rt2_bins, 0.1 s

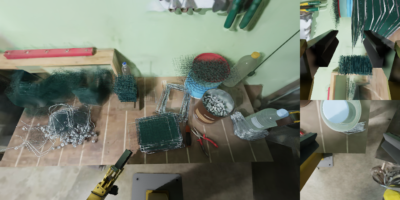R 425 -458 214, 0 1 -100, 4 -100 -1, 91. L 322 144 106, 83 -56 0, 0 0 -100, 38. Camera 309 41 663, 42 2 -91, 1 -100 -2

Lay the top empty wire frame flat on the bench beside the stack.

0 128 128 128 128 128 128 0 124 131 127 128 128 128 142
